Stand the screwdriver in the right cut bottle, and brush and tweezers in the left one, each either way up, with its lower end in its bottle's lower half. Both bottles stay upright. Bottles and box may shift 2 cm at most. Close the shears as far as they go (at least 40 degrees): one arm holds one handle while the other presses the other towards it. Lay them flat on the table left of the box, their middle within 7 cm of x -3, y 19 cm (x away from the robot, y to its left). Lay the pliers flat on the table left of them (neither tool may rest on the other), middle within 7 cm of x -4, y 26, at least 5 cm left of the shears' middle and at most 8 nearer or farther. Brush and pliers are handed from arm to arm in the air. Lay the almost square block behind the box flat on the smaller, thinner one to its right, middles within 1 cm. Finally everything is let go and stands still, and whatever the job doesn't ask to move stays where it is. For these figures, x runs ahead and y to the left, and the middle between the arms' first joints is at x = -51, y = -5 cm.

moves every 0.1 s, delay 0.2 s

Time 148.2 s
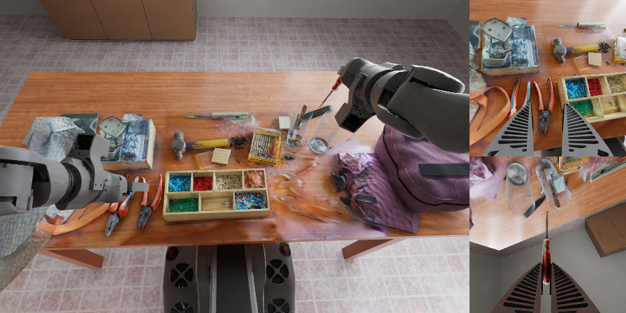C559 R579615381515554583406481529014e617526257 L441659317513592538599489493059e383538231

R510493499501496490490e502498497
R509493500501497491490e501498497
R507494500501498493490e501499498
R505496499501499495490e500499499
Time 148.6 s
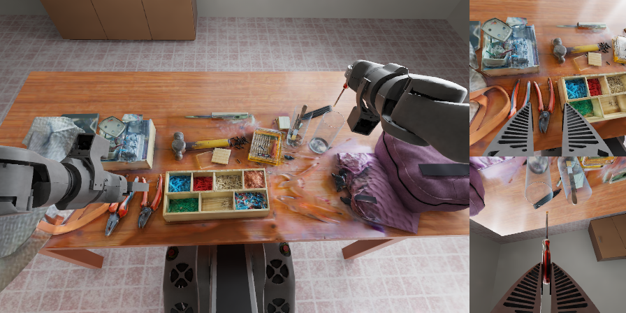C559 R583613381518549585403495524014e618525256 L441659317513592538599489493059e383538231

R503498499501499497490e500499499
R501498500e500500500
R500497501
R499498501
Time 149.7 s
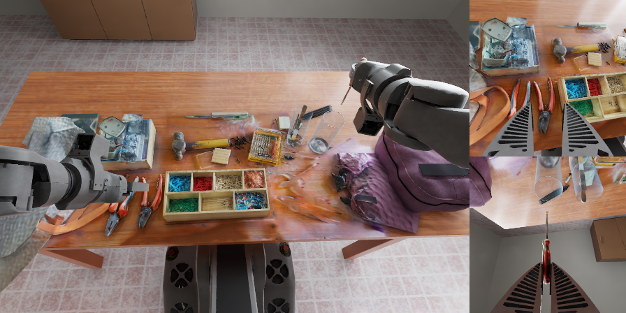C559 R585611381519547586403499522014e618525256 L441659317513592538599489493059e383538231

R499512500
R500516499
R500516499e507522501
R500516499e509525500
R503520497
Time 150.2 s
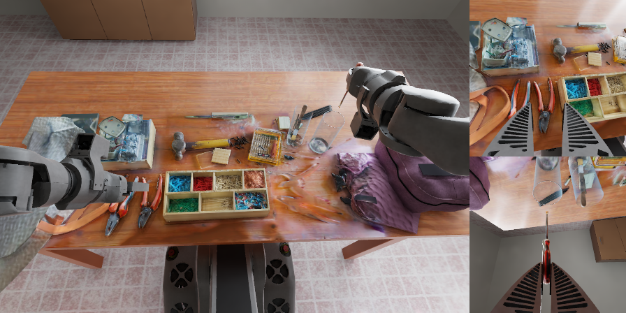C559 R584615381519546587402499521014e618528257 L441659317513592538599489493059e383538231

R502520497
R500510500
R500509500e505517499
R499511501e506521499
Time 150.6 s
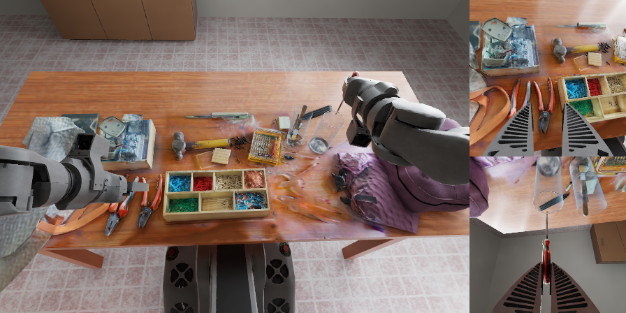C559 R585622380519548586402499522014e620535257 L441659317513592538599489493059e383538231

R504521497
R502520497
R500516499
R499514500e501516502
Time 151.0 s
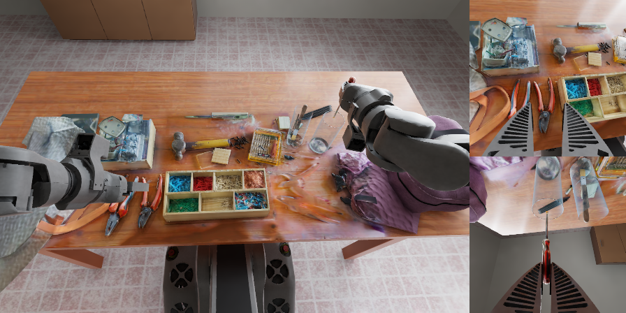C559 R585628380519547586402499522014e621541258 L441659317513592538599489493059e383538231

R500514500e502517501
R503513497
R502513498
R500512500
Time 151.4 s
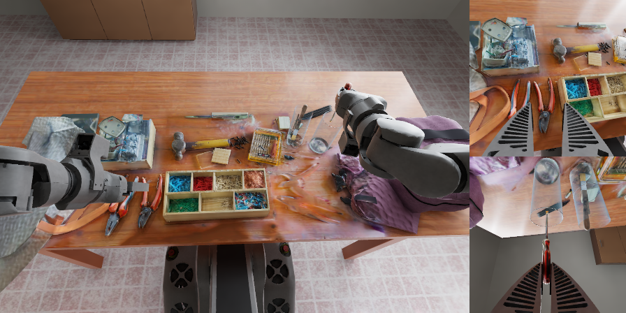C559 R584633380519547586402499522014e621545259 L441659317513592538599489493059e383538231

R499515500
R499515500
R499515500e499514502
R498514500e500514502
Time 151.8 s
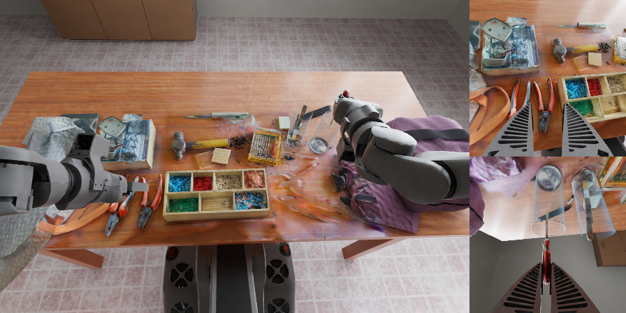C559 R585638380519547586403500522014e620549260 L441659317513592538599489493059e383538231

R502516498
R502511499
R499508501
R498508501
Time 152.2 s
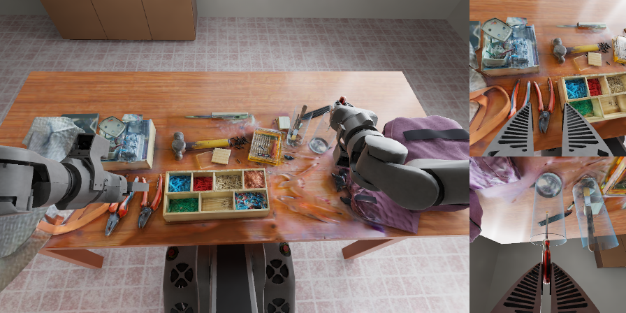C559 R585644379519548586403500522014e620553261 L441659317513592538599489493059e383538231

R498509500
R498507501
R498506501
R499506501
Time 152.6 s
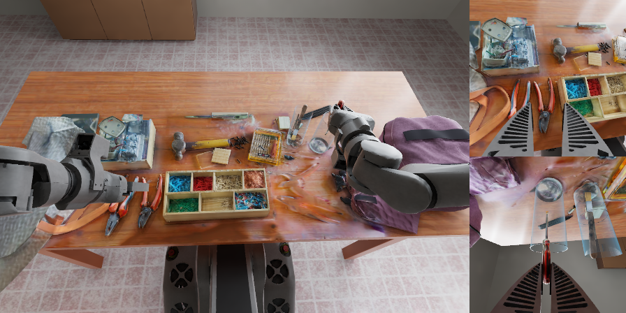C559 R585647379520547586403500522014e619555262 L441659317513592538599489493059e383538231

R499505501
R498504502
R498503502
R498503501
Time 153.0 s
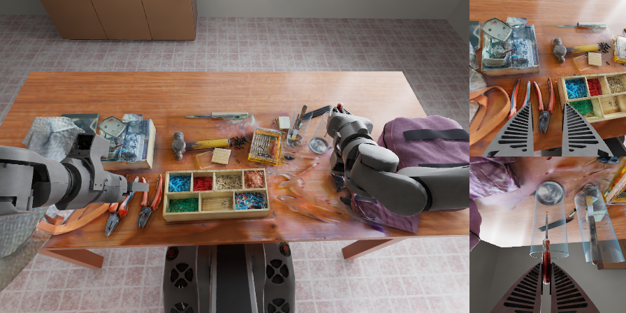C559 R585649379520547586403500522014e619556262 L441659317513592538599489493059e383538231

R498503501
R498503501
R498503502
R498503502
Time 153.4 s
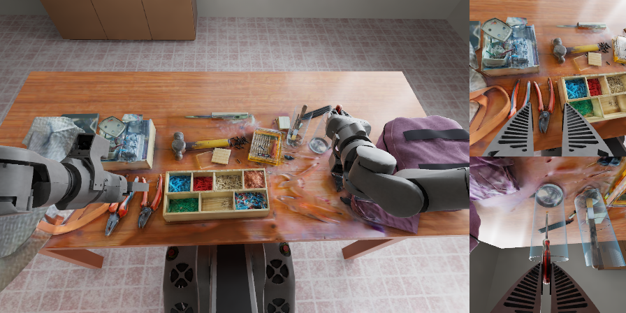C559 R585651379520548586403500522014e618557263 L441659317513592538599489493059e383538231

R498503501
R498503501
R498502501
R498502502
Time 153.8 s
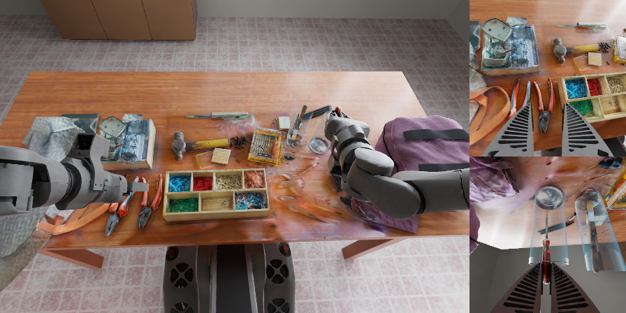C559 R585653379520548586403500522014e618559263 L441659317513592538599489493059e383538231

R499502502
R499501501
R499500501500500500514
R498499501500500500507
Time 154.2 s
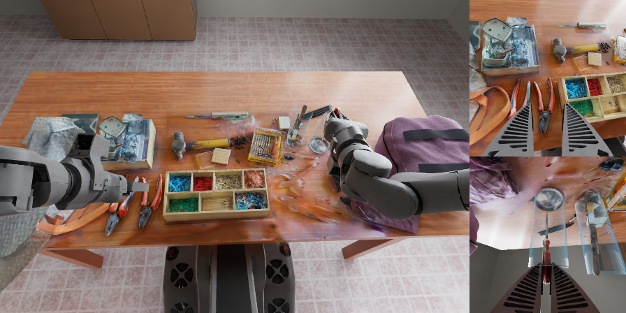C559 R585654379519547586403500522014e618559263 L441659317513592538599489493059e383538231

R499499501500500500506
hold
hold
hold
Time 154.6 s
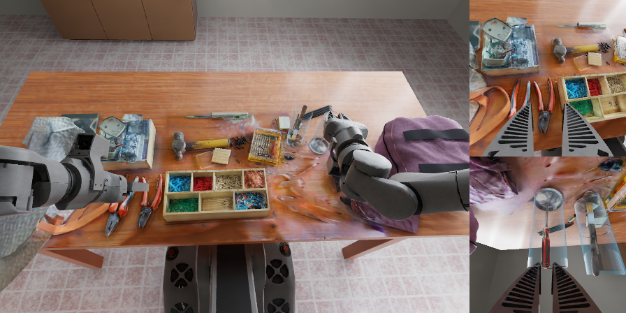C559 R584654379519547586402500522021e617559263 L441659317513592538599489493059e383538231

hold
hold
hold
hold
